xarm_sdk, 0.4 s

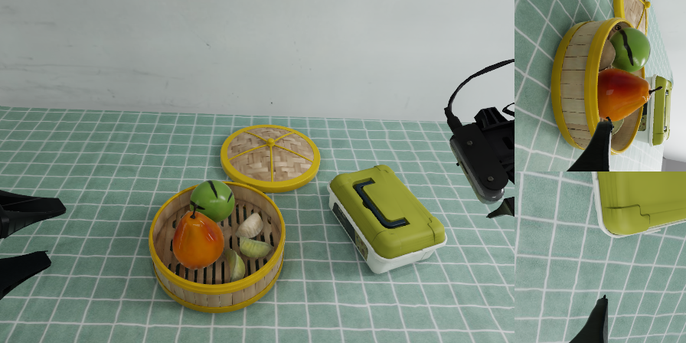R 403 -295 180, 33 -1 -94, 92 24 32, 79. L 291 262 182, 69 -59 -43, 21 -40 89, 80. Camera 27 18 530, 74 0 -67, 2 -100 2
right.set_servo_cartesian([402.6, -295.1, 179.8, 161.4, 5.3, 102.9])
right.set_gripper_position(676)
left.set_servo_cartesian([290.8, 261.8, 181.6, 115.7, -8.8, 45.2])
left.set_gripper_position(682)

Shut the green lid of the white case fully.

right.set_servo_cartesian([404.0, -295.2, 182.0, 161.0, 5.4, 102.8])
right.set_gripper_position(679)
left.set_servo_cartesian([290.6, 261.5, 181.5, 115.7, -8.9, 45.2])
left.set_gripper_position(685)
